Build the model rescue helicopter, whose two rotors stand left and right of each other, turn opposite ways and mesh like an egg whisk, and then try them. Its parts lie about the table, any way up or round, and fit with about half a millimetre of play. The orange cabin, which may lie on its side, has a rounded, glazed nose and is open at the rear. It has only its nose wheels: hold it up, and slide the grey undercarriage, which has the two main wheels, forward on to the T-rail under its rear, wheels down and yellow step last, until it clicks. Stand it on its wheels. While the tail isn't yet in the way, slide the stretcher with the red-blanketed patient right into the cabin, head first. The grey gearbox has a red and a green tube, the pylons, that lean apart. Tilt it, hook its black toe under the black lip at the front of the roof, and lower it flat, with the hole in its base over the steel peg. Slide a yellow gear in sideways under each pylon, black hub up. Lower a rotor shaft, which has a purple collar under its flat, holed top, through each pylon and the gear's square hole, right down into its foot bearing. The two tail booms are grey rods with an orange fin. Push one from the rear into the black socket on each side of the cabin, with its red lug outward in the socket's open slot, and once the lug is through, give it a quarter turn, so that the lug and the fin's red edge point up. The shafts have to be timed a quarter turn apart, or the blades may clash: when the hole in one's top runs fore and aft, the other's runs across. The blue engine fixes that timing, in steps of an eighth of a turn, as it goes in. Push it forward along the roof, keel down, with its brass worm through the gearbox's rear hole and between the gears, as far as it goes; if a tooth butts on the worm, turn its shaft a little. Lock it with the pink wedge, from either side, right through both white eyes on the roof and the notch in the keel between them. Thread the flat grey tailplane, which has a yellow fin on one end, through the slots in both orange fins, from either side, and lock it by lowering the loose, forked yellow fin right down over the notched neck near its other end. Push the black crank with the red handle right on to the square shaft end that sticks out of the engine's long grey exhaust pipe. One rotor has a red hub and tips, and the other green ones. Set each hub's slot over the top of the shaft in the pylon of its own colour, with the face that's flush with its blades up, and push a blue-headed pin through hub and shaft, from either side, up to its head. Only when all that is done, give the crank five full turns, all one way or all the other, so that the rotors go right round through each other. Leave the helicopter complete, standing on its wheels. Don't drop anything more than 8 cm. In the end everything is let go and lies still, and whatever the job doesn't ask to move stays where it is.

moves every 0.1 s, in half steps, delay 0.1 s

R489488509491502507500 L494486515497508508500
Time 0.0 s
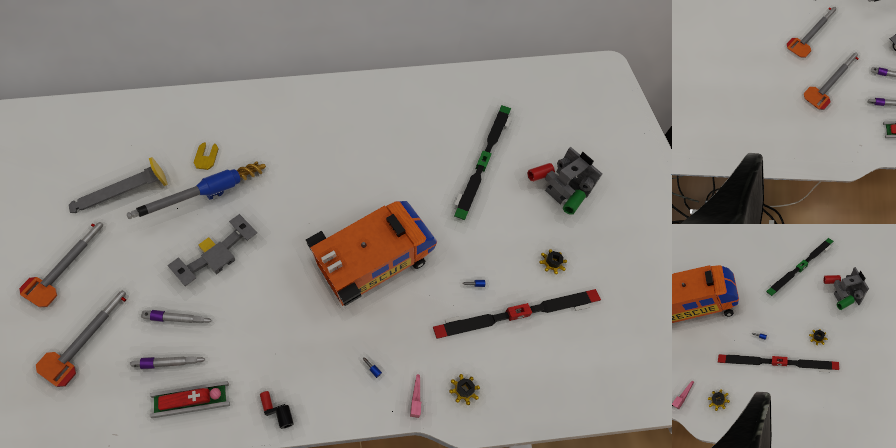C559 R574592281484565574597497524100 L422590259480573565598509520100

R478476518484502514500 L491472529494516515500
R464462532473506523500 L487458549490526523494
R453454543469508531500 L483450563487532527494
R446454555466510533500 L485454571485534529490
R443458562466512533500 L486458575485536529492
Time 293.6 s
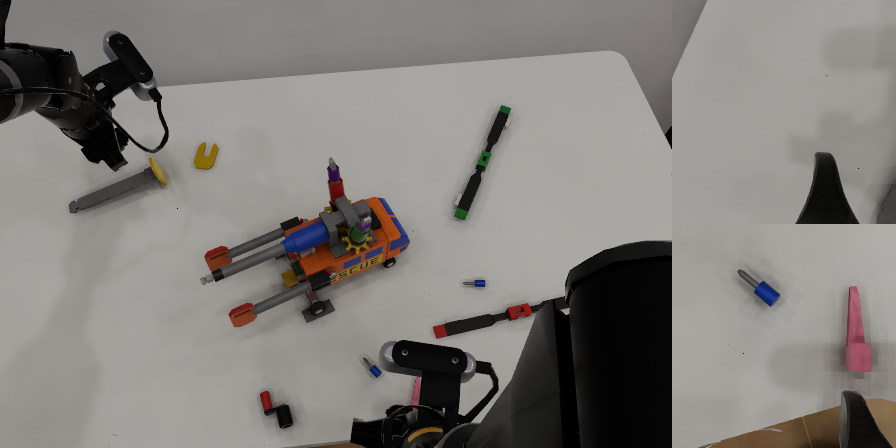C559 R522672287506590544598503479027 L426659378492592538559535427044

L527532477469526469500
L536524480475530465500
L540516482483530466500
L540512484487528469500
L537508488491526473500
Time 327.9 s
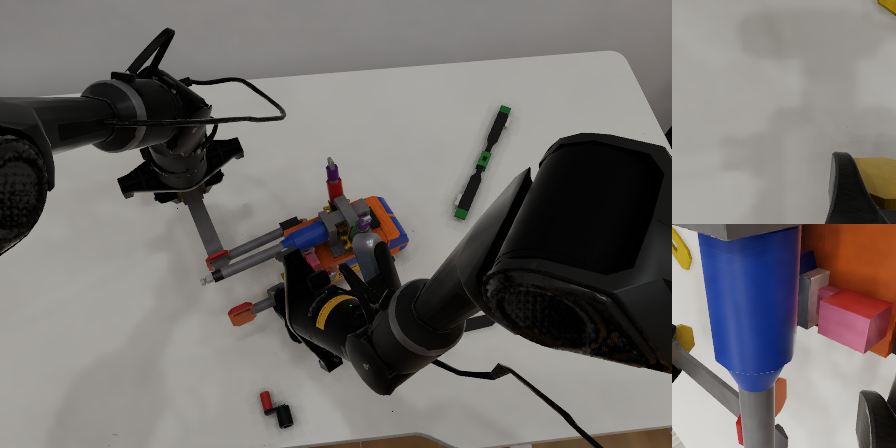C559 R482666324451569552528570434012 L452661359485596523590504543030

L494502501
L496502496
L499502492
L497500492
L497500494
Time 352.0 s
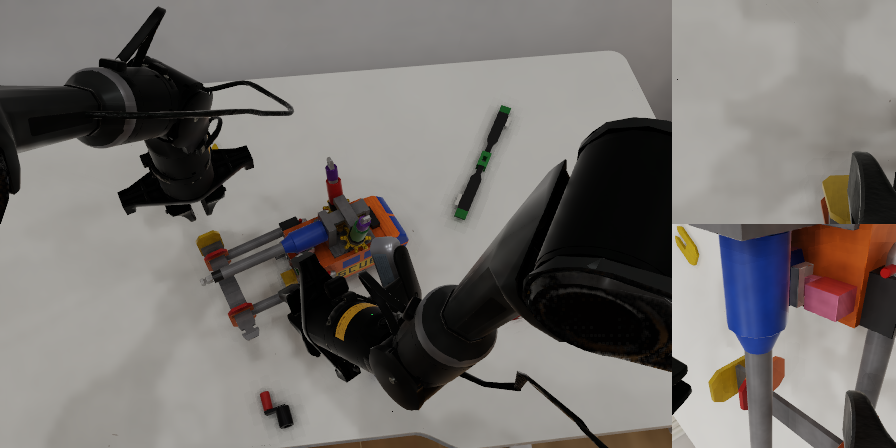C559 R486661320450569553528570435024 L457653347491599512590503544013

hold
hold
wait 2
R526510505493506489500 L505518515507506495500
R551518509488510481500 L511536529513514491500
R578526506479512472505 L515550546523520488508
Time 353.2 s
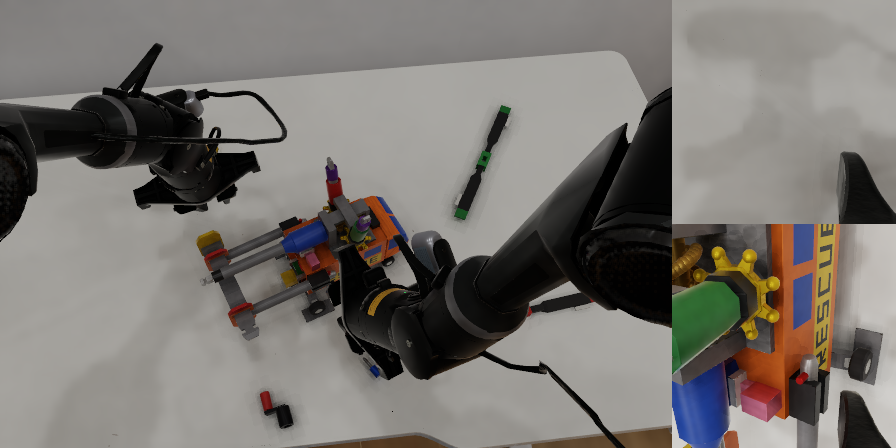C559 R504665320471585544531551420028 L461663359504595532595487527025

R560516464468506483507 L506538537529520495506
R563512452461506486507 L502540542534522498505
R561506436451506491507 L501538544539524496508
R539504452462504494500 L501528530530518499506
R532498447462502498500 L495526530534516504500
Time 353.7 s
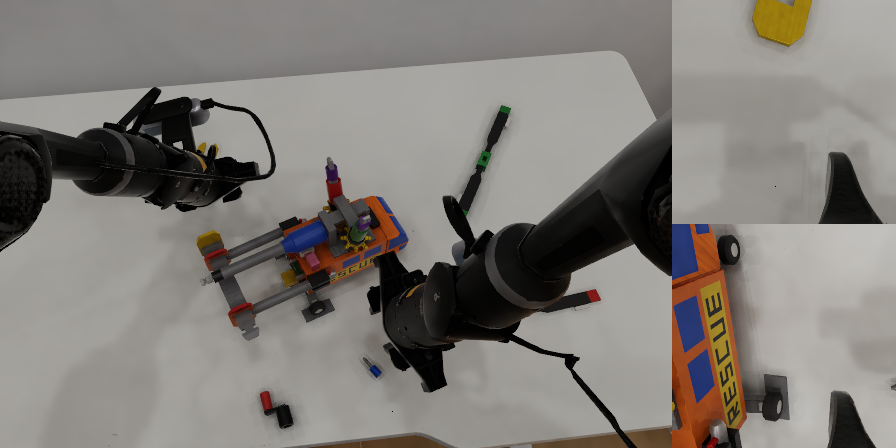C559 R516666311481596522529527408038 L461669367513585552598480509035

R523488438459502506500 L489522533540512506506
R518478425451502511500 L482522538546514507506
R506470426452500517500 L475518532545512509508
R497466433458500520500 L475512526543510511506
R491470447466498519500 L480506518535508510500
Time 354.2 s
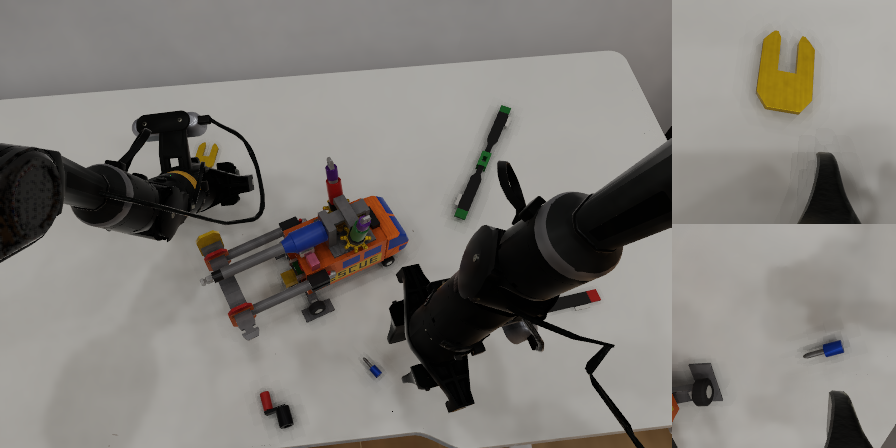C559 R518662300474596499525506403038 L458672373514569571599483496045

R492480465478498514500 L476502514535508512500
R496492479487498507500 L477500508533506511500
R499498486492498503500 L475500505531504511500
R501500490494498501500 L478502502527502511500
R501500490494498501500 L480500500523500510500
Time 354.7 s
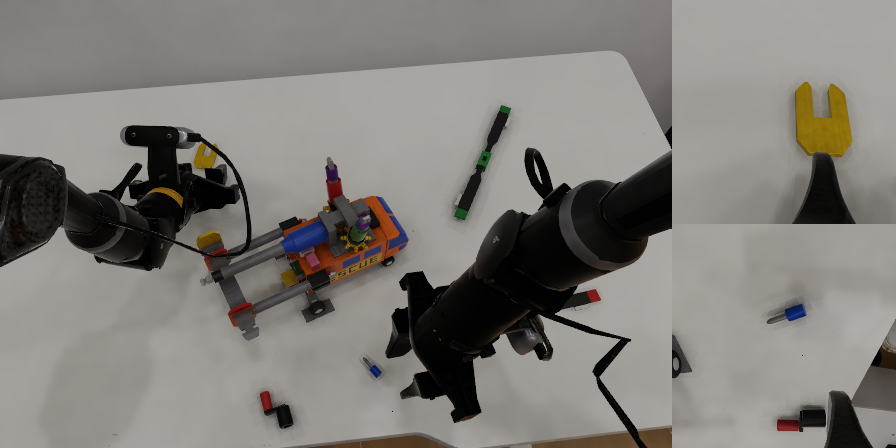C559 R517659297469595492525500403038 L453671376513554583599493490046

R501500490494498501500 L482500496521500510500
R501500492 L483500494519500510500
R501500494 L481500494519500508500
L485500494514500505500
L491502493508500503500
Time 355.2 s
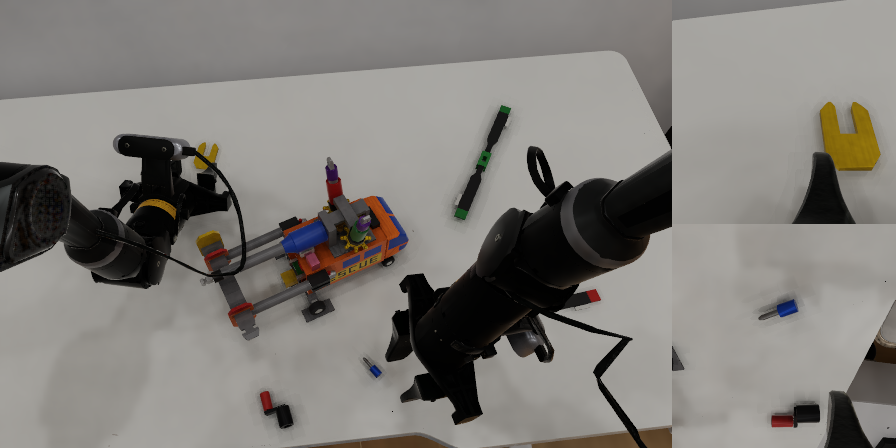C559 R517659296468594489525498403038 L450670376510544589599500489046

L497502494
L501504492
L503504492
L503504492
L503504494
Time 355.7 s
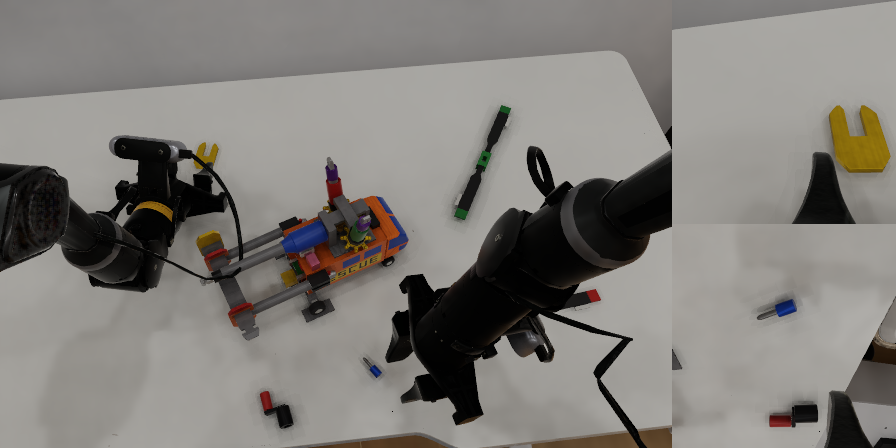C559 R517659295468594489525498403038 L449670376510543590599501489046

L502504496
hold
hold
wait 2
L507506515
L509512529
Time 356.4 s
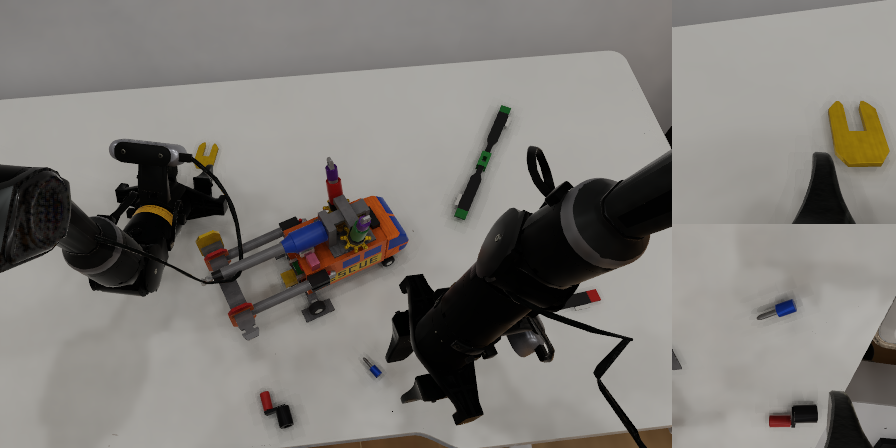C559 R517659295468594489525498403038 L450671376510543590599501489046

L509512533
L507514531
L503512526
L503512524
L504510523
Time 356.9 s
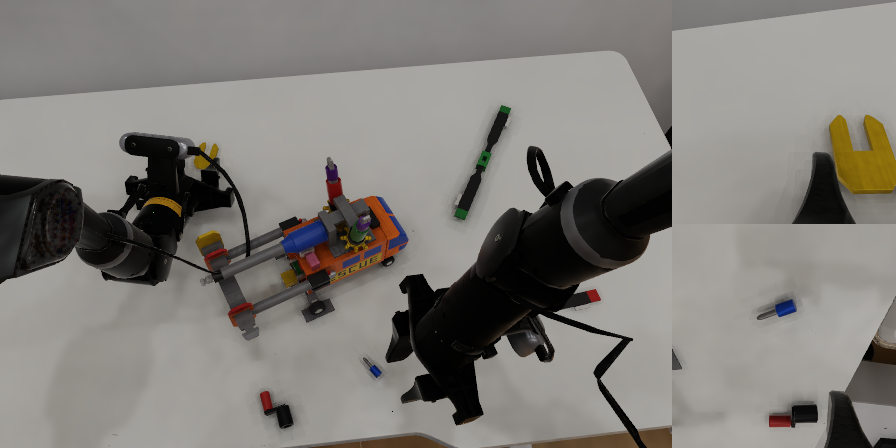C559 R517659295468594489525498403038 L451673381510542590599501489046

L502508518
L502508516
L502508518
L502508518
L501506514
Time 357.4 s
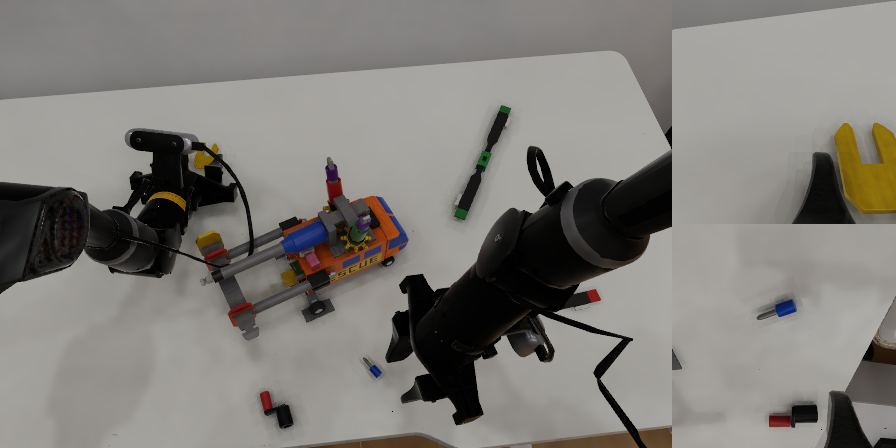C559 R517659295468594489525498403038 L451675384510542590599501489046

L501502508
L499500506
L499500506
L499500506
L499500506
hold
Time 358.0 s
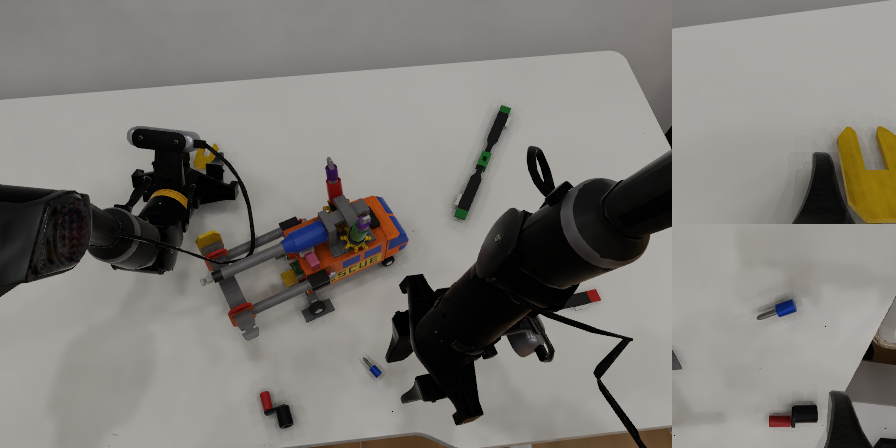C559 R517659295468594489525498403038 L452675385510543590599501489046

hold
hold
hold
hold
L500500500500500500473
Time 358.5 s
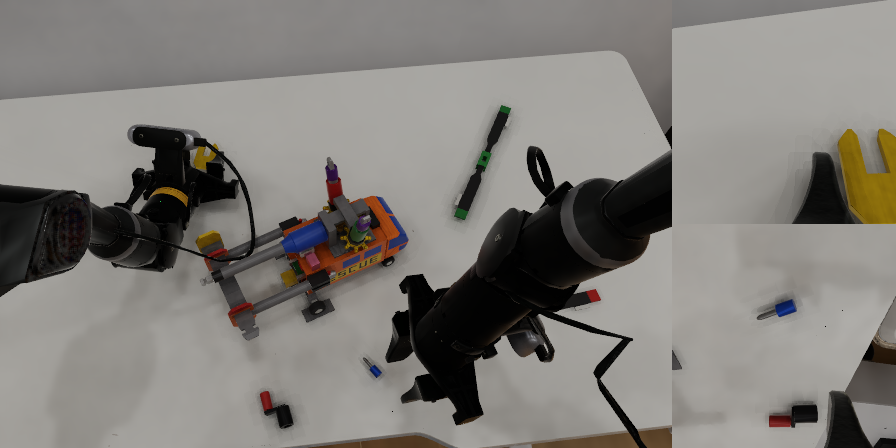C559 R517659295468594489525498403038 L452675385510543590599501489046

L500500500500500500473
L500500500500500500486
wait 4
L500482500
L500466498
L500450498
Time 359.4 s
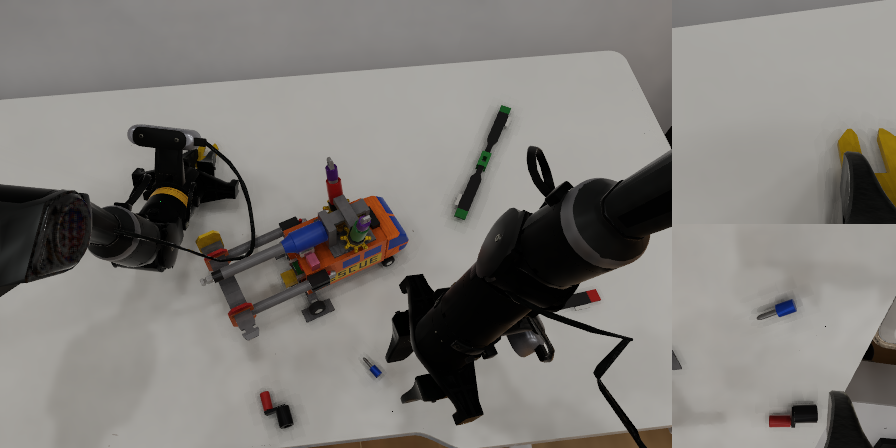C559 R517659295468594489525498403038 L452674385510544589599501489020

L500436500
L500450502
L500470502
L502488498
L500494496
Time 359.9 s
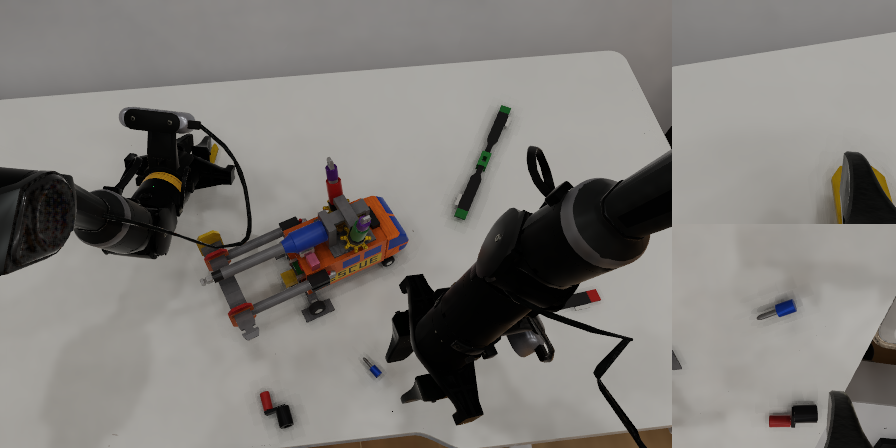C559 R517659295468594489525498403038 L451668385510543590599501489020

L502492498
L502492498
L502492500
L502492500
L502496500
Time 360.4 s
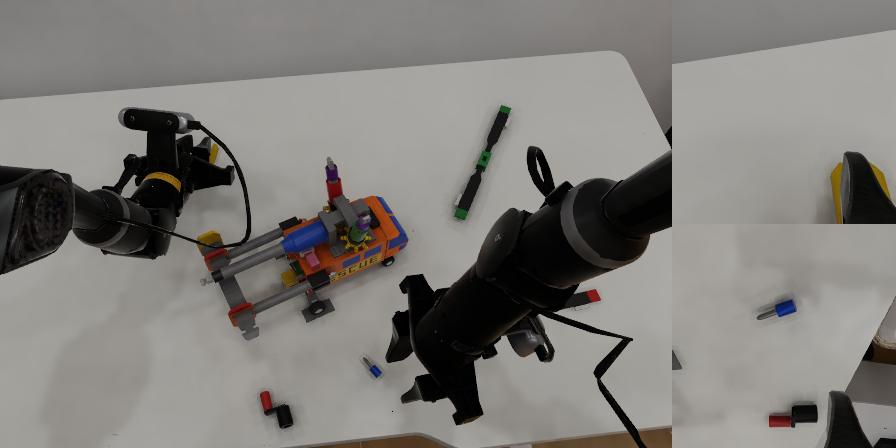C559 R517659295468594489525498403038 L451667385510543590599501489020

hold
hold
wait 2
L500510500502498500516
L500520502502498500516
L500528502502500500519
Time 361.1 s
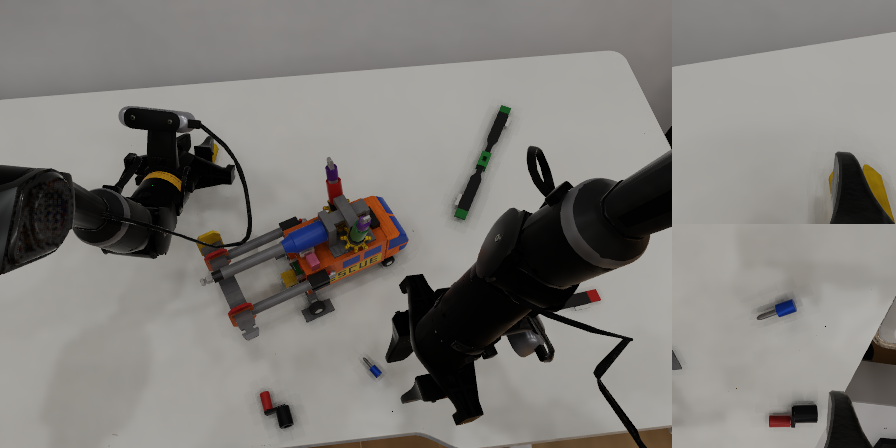C559 R517659295468594489525498403038 L452667385509543590599501489034

L502532502502502500512
L502524502502502500506
L500520504
L499516506
L497518506
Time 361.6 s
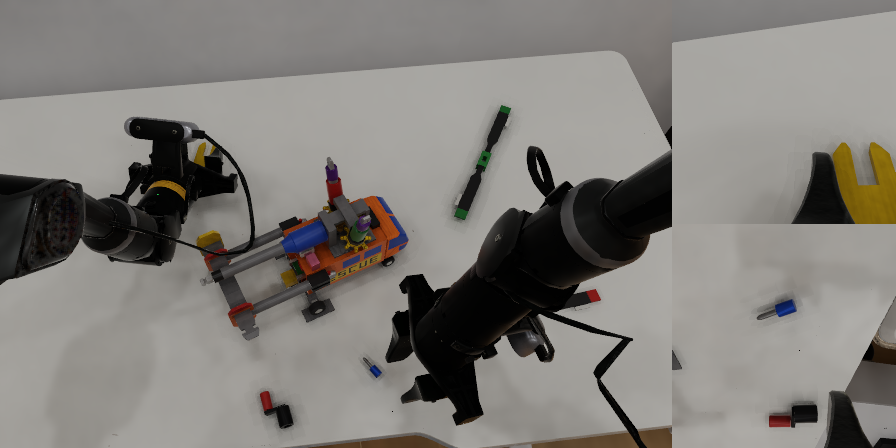C559 R517659295468594489525498403038 L452673385509544589599501489046

L498518504
L498518502
L498520504
L498514504
L498508504
